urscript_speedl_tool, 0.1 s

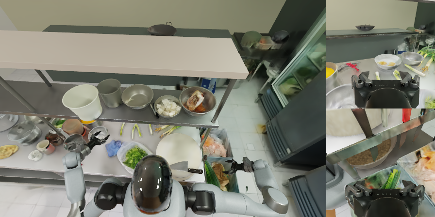R 512 1265 400, -59 77 26, 52 11 85, 100. L -458 1029 586, 39 33 86, 91 -2 -41, 84. Camera 1249, 0 77 63, 100 0 0

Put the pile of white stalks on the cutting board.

speedl(in_tool([0.018, -0.009, -0.085, -0.02, -0.25, 0.04]), a=5) # right
rq_move(2) # right
speedl(in_tool([-0.056, -0.014, 0.126, 0.15, -0.30, -0.11]), a=5) # left
rq_move(75) # left
